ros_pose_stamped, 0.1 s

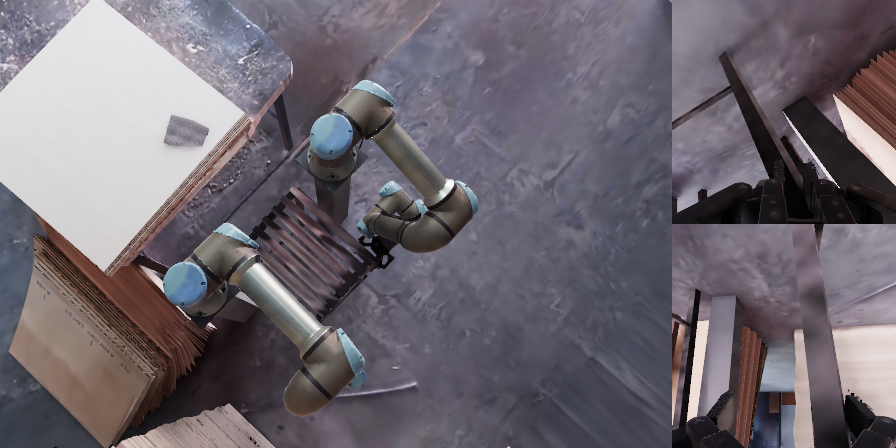R -258 -171 -495, 11 91 -39, -99 12 1, 88. L -318 186 -479, 64 9 -77, 37 83 41, 18. Camera -397 125 1797, 13 -14 -98, -73 -68 0
right_pose: {position: {x: -0.2585, y: -0.1713, z: -0.4945}, orientation: {x: -0.551, y: 0.627, z: 0.369, w: 0.409}}
right_gripper: {position: 0.0876}
left_pose: {position: {x: -0.3179, y: 0.1856, z: -0.4789}, orientation: {x: 0.254, y: 0.905, z: 0.139, w: 0.312}}
left_gripper: {position: 0.0185}

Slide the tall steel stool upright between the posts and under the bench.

right_pose: {position: {x: -0.2548, y: -0.1710, z: -0.4944}, orientation: {x: -0.551, y: 0.627, z: 0.368, w: 0.410}}
left_pose: {position: {x: -0.3135, y: 0.1863, z: -0.4782}, orientation: {x: 0.255, y: 0.904, z: 0.139, w: 0.313}}
left_gripper: {position: 0.0183}
